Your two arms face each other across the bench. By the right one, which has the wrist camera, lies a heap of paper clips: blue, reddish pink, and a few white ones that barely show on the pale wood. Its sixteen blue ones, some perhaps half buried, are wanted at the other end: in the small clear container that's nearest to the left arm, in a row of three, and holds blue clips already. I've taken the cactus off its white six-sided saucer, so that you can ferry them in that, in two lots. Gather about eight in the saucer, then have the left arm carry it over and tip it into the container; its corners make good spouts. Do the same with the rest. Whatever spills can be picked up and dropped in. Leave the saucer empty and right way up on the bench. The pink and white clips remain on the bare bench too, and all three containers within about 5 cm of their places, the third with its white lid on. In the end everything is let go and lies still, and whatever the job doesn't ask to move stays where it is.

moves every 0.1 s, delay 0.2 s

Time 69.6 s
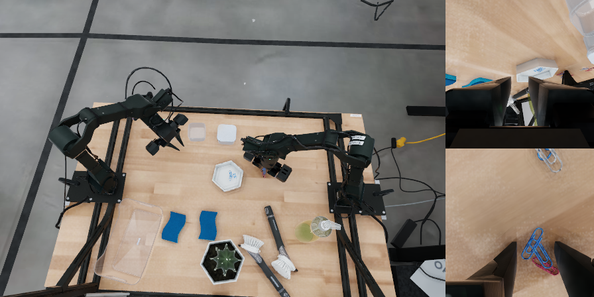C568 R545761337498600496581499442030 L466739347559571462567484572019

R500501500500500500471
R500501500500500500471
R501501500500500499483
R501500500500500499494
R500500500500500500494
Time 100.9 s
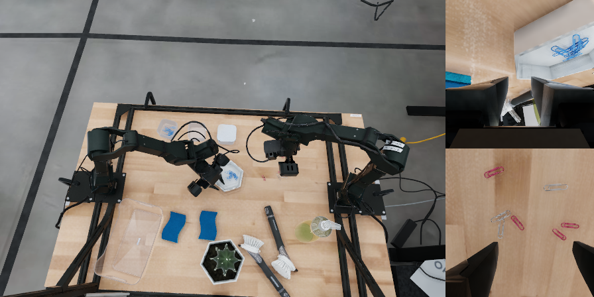C568 R560737337505600499501501600060 L505755313559571461567484572026

L499505500
hold
hold
hold
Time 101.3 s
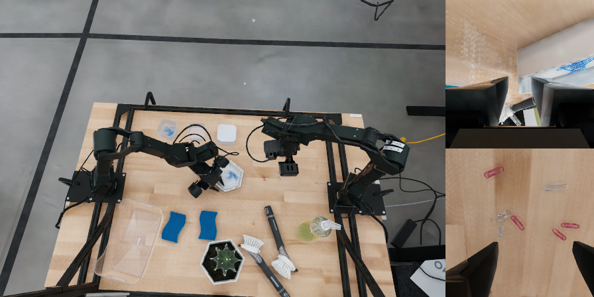C568 R560737337505600499501501600060 L505759313559571461567484572026

L500500500500500500473
L500500501500500500473
L500500501500500500486
hold
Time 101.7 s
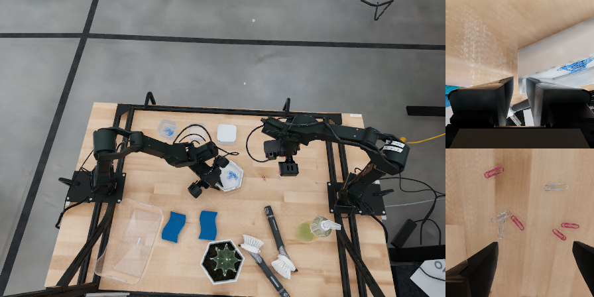C568 R560737337505600499501501600060 L505759313559571461567484572003

hold
hold
L496487503
L493473506
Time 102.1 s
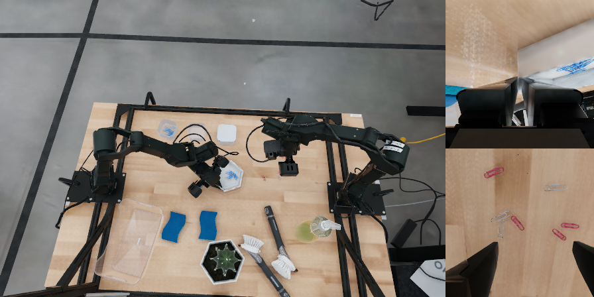C568 R560737337505600499501501600060 L505759313559571461567484573003

L480460519502505501497
L468456529504511503497
L458466538507513505497
L454478542509512507497
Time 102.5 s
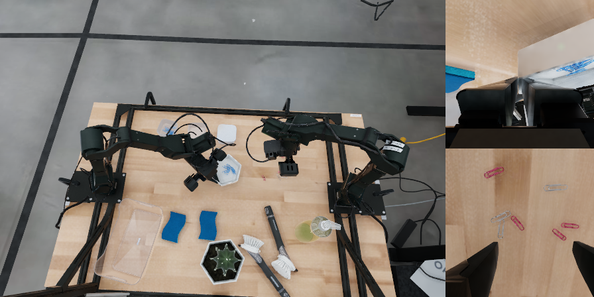C568 R560737337505600499501501600060 L498746320554573459572485568003

L452486543512512510497
L453487544515512511497
L454489543517512511497
L455490543518511511497
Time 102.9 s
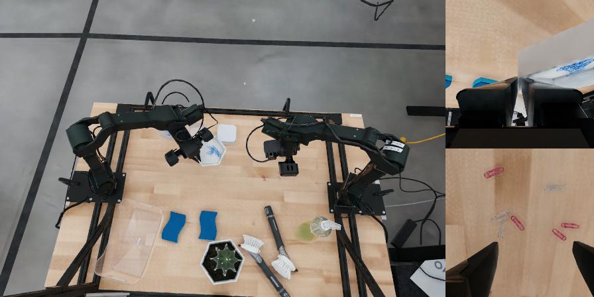C568 R560737337505600499501501600060 L481739335540583461583485554003

L456491543520511511497
L456492543521511510497
L456494542521511510497
L456495542522511509497
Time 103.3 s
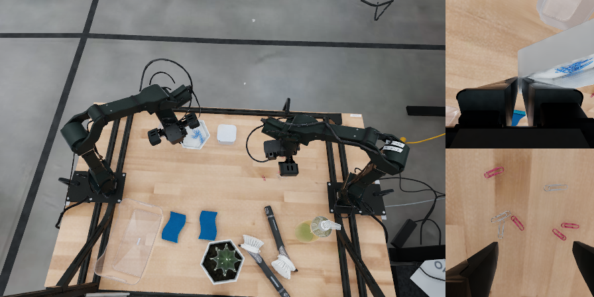C568 R560737337505600499501501600060 L460736356520596483593487533003

L456497543522509509497
L456500544522507508497
L457506543522504507497
L458510541521501506497
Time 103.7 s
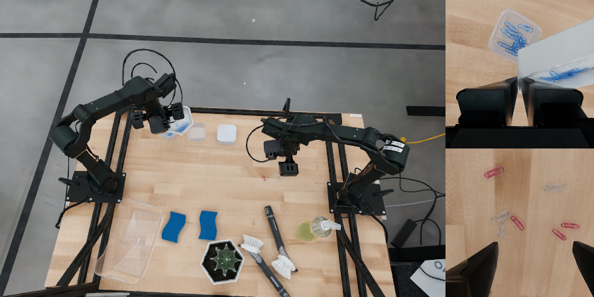C568 R560737337505600499501501600060 L445735372509599507598490518003

L470510529515500505497
L481508519509500503497
L493504508504500501497
L497501503
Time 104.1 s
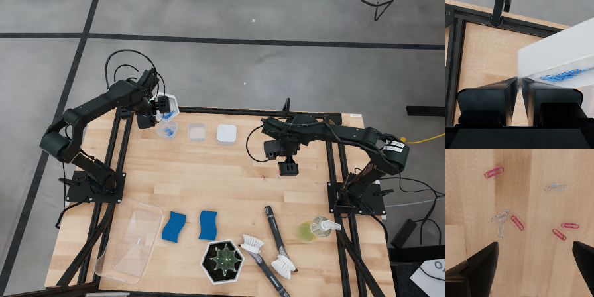C568 R560737337505600499501501600060 L430739388502595531599493514003

hold
hold
hold
hold
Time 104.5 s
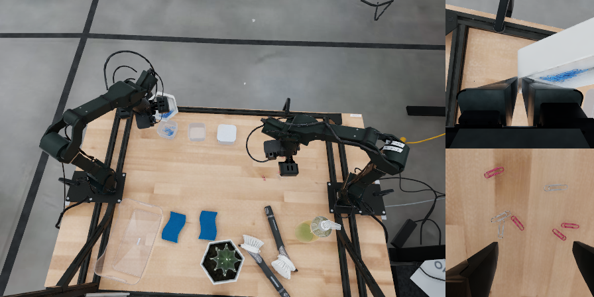C568 R560737337505600499501501600060 L429740389502595532599493513003

hold
L497499496507500502497
L495499493513500504497
L494500490520500506497
L494499488524499507497
L498498487526499507497
L502497488527499507497
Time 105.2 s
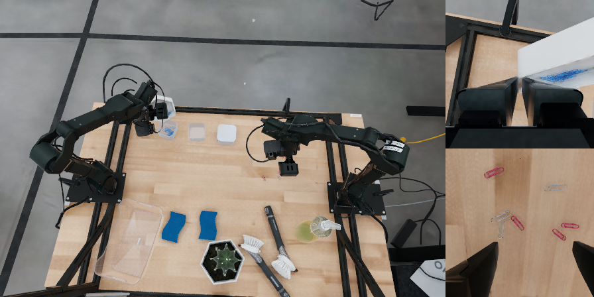C568 R560737337505600499501501600060 L427739386497586551599496512003

L504497488527499507497
L503498487527499508497
L503499488525499507497
L503500490524499507497
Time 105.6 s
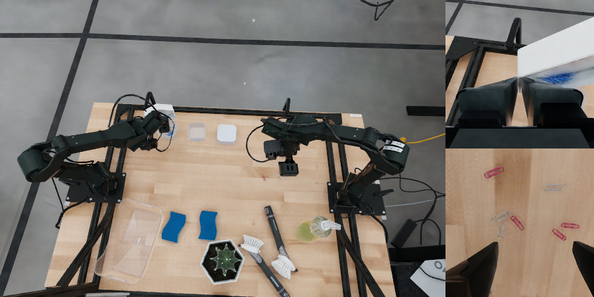C568 R560737337505600499501501600060 L427738382489557582599503511003

L502501493517499505497
L501500495511499503497
L500500498505499501497
hold
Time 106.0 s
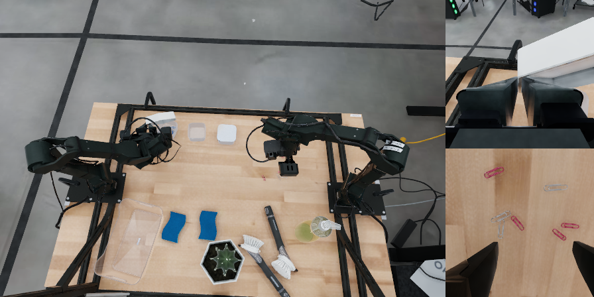C568 R560737337505600499501501600060 L428737380486534593599506513003

hold
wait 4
L499497504491500497497
L498494509481501494497
L495492516468501491497
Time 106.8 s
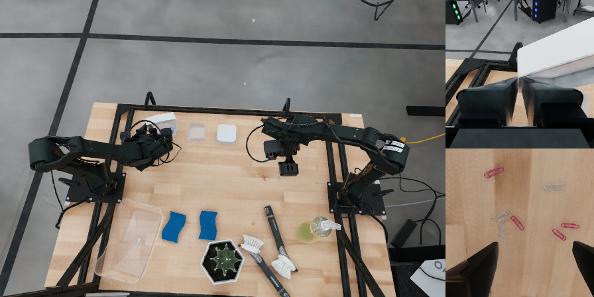C568 R560737337505600499501501600060 L428736380485535592599505514003

L494492520460502488497
L494492520455502487497
L495492519455502486497
L514491496460501488497
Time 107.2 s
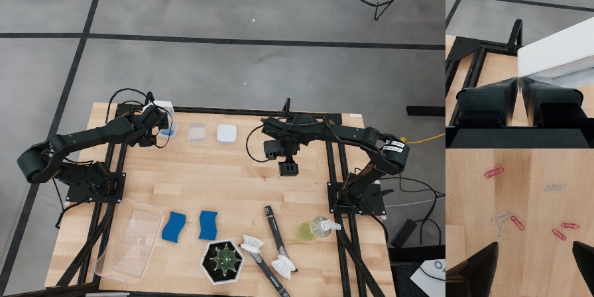C568 R560737337505600499501501600060 L426735385494579561599498512003

L534490474465501489497
L548497457470499491497
L550502454473496491497
L551508452475492491497
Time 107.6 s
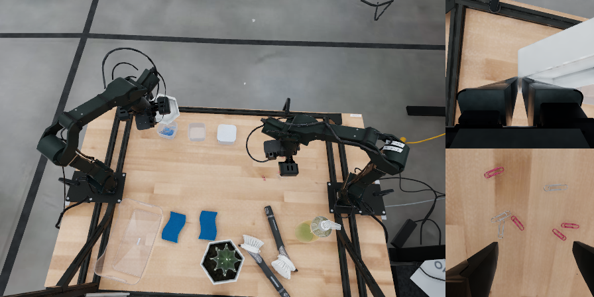C568 R560737337505600499501501600060 L437732376508599515598490515003

L550510453475489490497
L551509454476489489497
L551507454476489488497
L552507454478488488497
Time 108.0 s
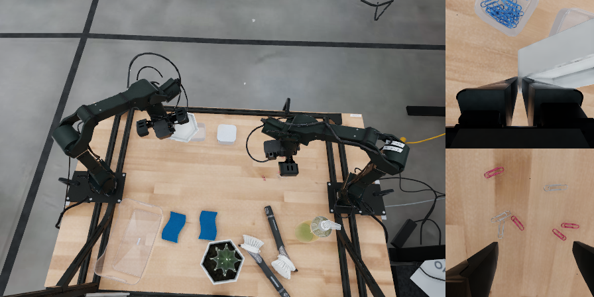C568 R560737337505600499501501600060 L458736356520597483594487532003

L552508453479488488497
L552509453481488488497
L552511452483488488497
L552514453486487489497
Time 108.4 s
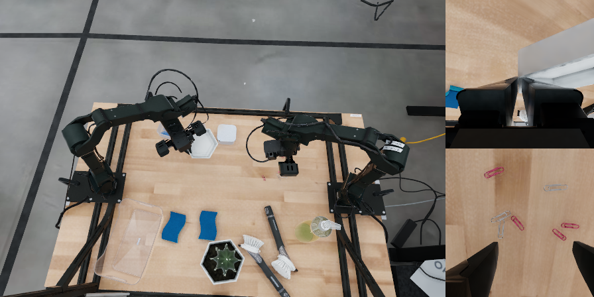C568 R560737337505600499501501600060 L479738336539584462584484552003

L552517455489487491497
L543531462493489494497
L535542470496490496497
L520538483498494499497
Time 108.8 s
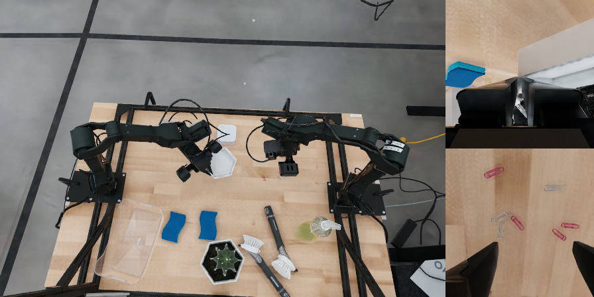C568 R560737337505600499501501600060 L498744319555573458572484567003

L510526492
L504513498
L502507499
hold
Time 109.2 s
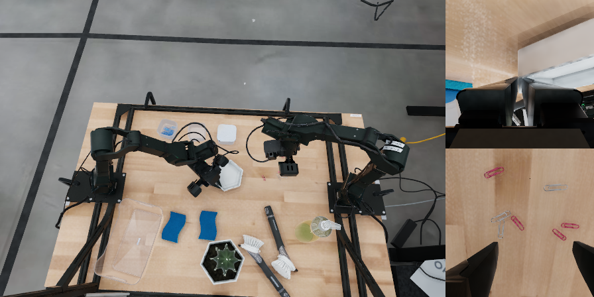C568 R560737337505600499501501600060 L505758313558571461567485573003

hold
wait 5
L499500500500500500540
L499499500501500500540
L498488501500500500540
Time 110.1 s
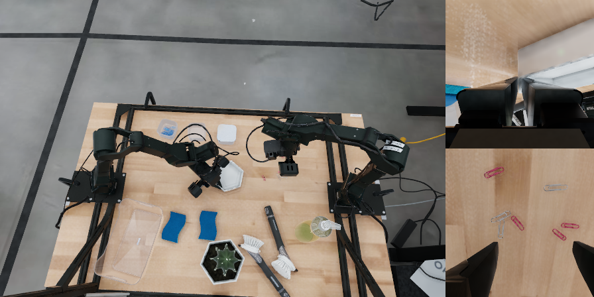C568 R560737337505600499501501600060 L505759313559571461567485572012

L497477502500500500527
L483467502500500500514
L469463502500500500505
L454475503
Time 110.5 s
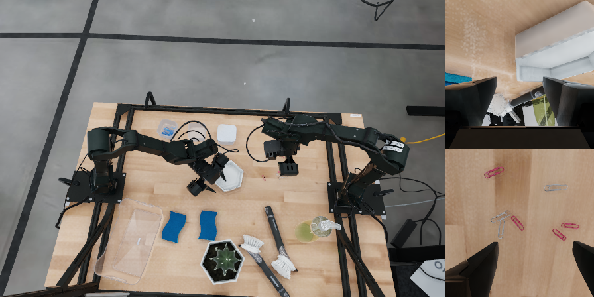C568 R560737337505600499501501600060 L503750313559571461567484573059

L447486503
L445492503
L447492503
L461494502
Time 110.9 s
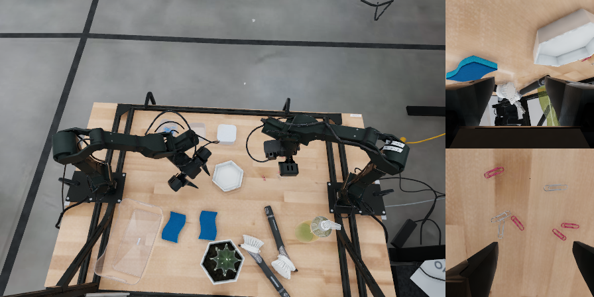C568 R560737337505600499501501600060 L486743315559571461567484573059

L474497500
L489498499
L496500499
hold
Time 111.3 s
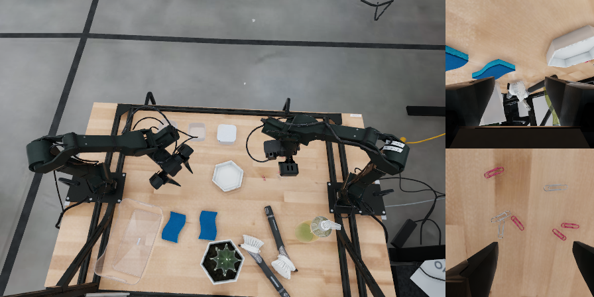C568 R560737337505600499501501600060 L472740316559571461567484573059

hold
hold
hold
hold
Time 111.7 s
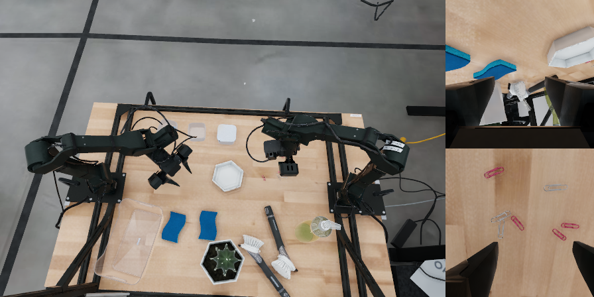C568 R560737337505600499501501600060 L472740316559570461567484573059

hold
hold
hold
hold
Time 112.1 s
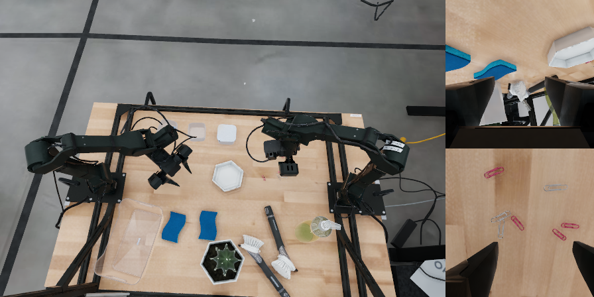C568 R560737337505600499501501600060 L472740316559571461567484573059

hold
hold
hold
hold
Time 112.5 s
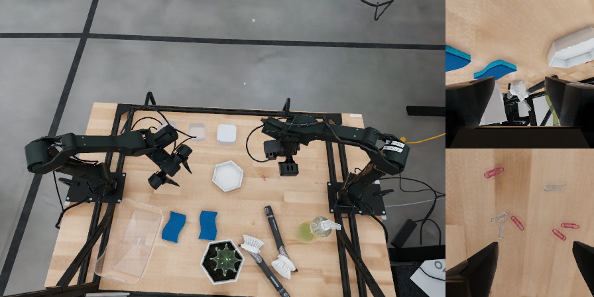C568 R560737337505600499501501600060 L472740316559571461567484573059

done
